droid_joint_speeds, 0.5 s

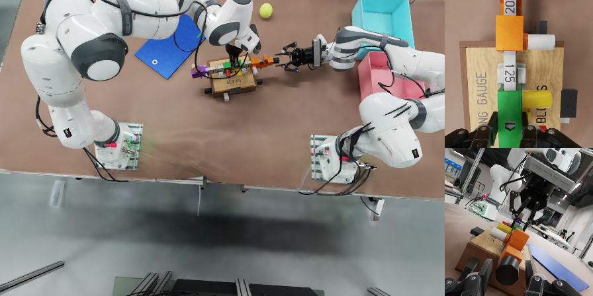R joints -68 85 61 -132 12 136 -154, 399 -219 111, -24 97 2, 86 20 46, 42. L joints -63 25 7 -105 -5 128 22, 347 -6 132, 0 1 -100, -97 -25 0, 28. Camera -246 9 1035, 22 1 -98, 6 -100 0

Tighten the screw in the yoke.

[-0.02, 0.01, 0.00, -0.01, 0.00, 0.00, 0.00, 0.99, 0.00, 0.00, 0.00, 0.00, 0.00, 0.00, 0.00, 1.00]
